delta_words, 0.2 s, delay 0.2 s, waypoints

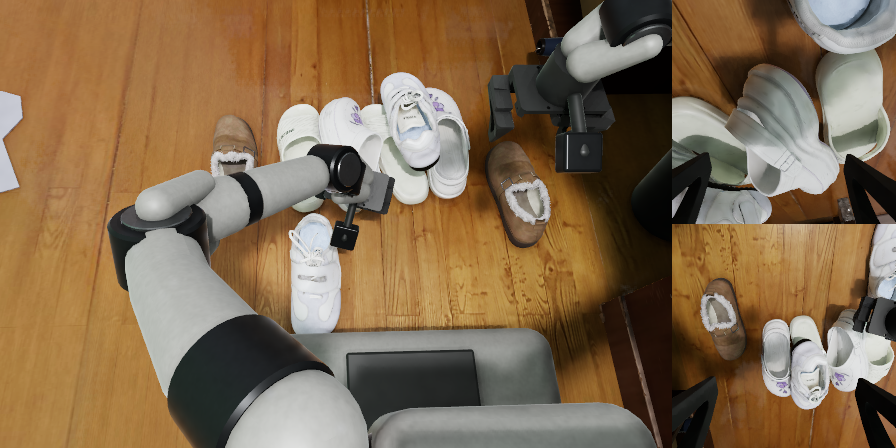R 257 541 352, -4 100 -3, -100 -4 -3, 89. L 42 834 413, -4 93 37, -97 -12 20, 85. Camera 988, 1 92 38, 100 -1 0

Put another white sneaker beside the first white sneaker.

L right 108 up 28 away 42 tipnear 5 ccw 18 tipright 23 open 4
